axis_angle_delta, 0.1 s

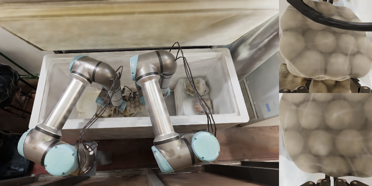R 420 -95 170, -19 -11 -98, 98 -7 -18, 7. L 427 72 154, -29 -38 -88, -96 11 27, 68. Camera -16 -27 1529, 36 -2 -93, -9 -100 -1

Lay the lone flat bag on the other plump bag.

right position: 0.5 2.8 0.3; rotation: 0.90 -0.43 0.09 0.8; gripper: 0.7
left position: 0.6 1.5 0.6; rotation: -0.82 -0.57 -0.11 0.9
